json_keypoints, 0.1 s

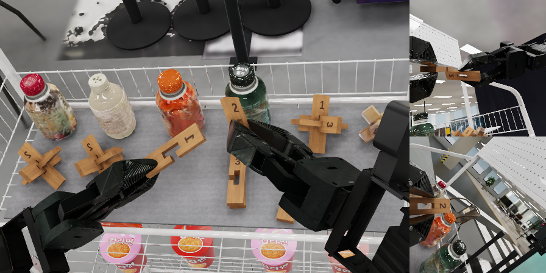R 543 -90 198, 69 71 -13, 48 -58 -65, 24. L 503 32 169, 42 -84 35, 38 -19 -90, 8. Camera 151 -202 733, 56 24 -79, 14 -97 -19
{"right": {"points": [460.7, -175.9, 212.9, 532.6, -77.4, 212.0, 554.0, -103.1, 183.1]}, "left": {"points": [452.6, 132.8, 126.8, 508.1, 29.8, 156.6, 497.5, 35.1, 181.8]}}

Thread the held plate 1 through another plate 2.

{"right": {"points": [466.5, -169.0, 220.1, 540.4, -73.9, 220.4, 550.9, -84.1, 206.8]}, "left": {"points": [452.4, 132.6, 126.9, 506.6, 30.4, 160.2, 499.0, 34.2, 178.3]}}
